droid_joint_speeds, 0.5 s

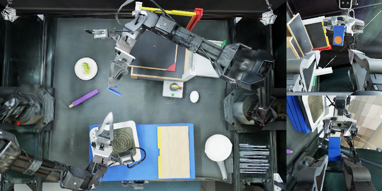R joints -31 38 -30 79 88 -24, 74 92 269, -85 49 -21, -31 -13 94, 26. L joints -36 20 20 80 105 -31, -20 95 244, 94 -33 6, -11 -14 98, 52. Camera -4 5 848, 8 -2 -100, 0 -100 2

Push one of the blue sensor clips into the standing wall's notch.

[0.00, 0.00, 0.01, 0.00, 0.00, 0.00, 1.00, 0.10, 0.09, 0.05, 0.20, 0.03, 0.03, 0.20]
